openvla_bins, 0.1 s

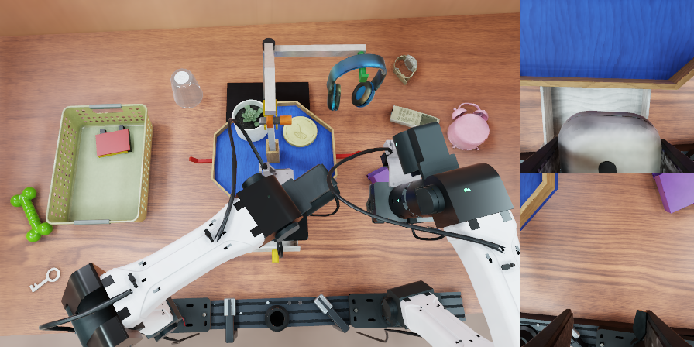R 226 61 694, -11 17 98, 99 0 11, 44. L 37 99 724, 9 21 97, 100 -4 -8, 57. Camera 895, -1 -32 -95

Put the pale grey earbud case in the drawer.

128 128 128 128 128 128 119 128 129 130 128 128 128 44
